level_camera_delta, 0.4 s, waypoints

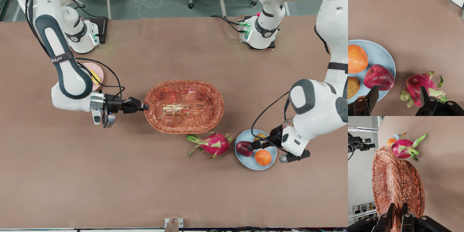R -145 841 354, 90 44 6, -44 90 0, 13. L 315 862 182, -38 92 -10, -88 -40 -26, 66. Camera 1045, -2 94 35, 100 2 0

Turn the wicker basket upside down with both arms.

R384486412497483498487 L356453609482500558499
